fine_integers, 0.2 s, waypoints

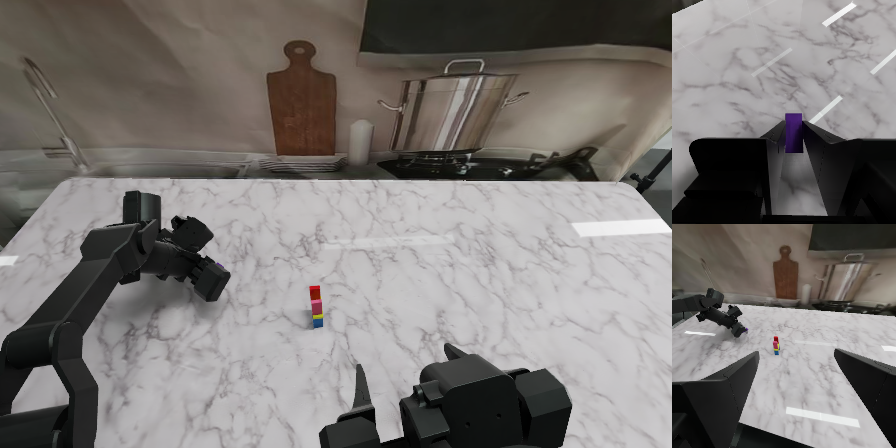R 283 -75 296, 88 21 -42, 22 -98 -1, 86. L 582 250 37, 45 -33 -83, -60 -80 0, 17. Camera 165 -6 621, 68 -1 -73, -1 -100 0
28327,-7499,29579,-25319,-2746,-16081,8568,58245,25023,3685,26989,-8953,8273,1684

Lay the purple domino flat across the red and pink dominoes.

28332,-7514,29565,-25321,-2731,-16091,8600,57395,23169,5890,27927,-7285,7752,1464
